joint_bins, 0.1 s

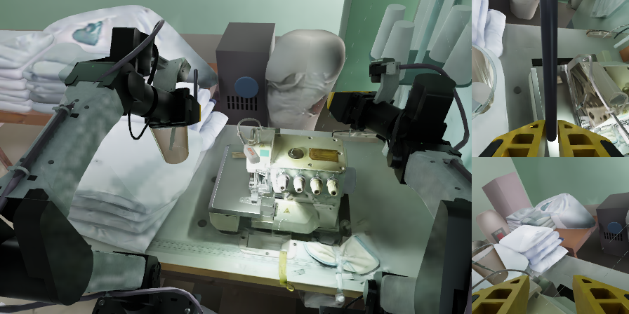R joints -8 62 38 19 -48 16, 342 -143 318, 75 66 -5, 61 -72 -33, 33. L joints -2 63 68 -53 22 -4, 291 155 297, 62 -39 -68, -22 -92 32, 8. Camera -252 -19 699, 72 12 -68, 11 -99 -5

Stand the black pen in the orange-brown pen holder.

132 129 133 124 124 131 91 122 129 126 135 131 136 2
